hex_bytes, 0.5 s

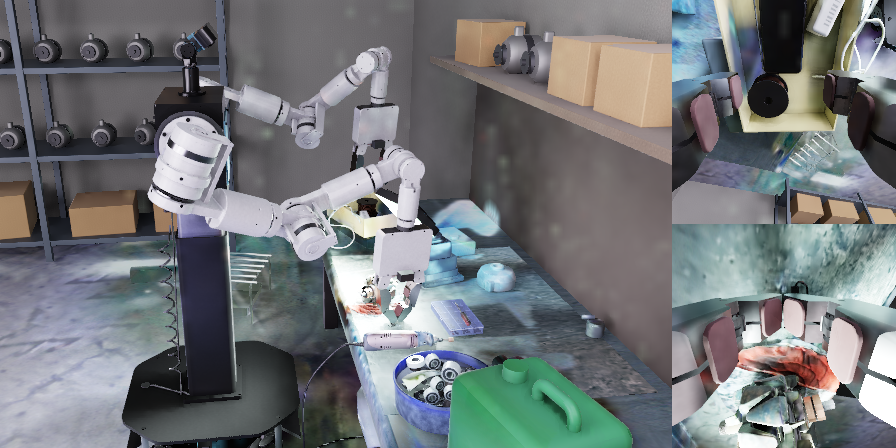R 166 905 1691, -7 100 6, -93 -5 -36, 14. L 119 678 2289, -6 99 13, -89 0 -45, 102. Camera 914, 0 34 94, 100 0 0

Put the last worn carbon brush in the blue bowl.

89180C7F18798867F8DC7800800800800800800014
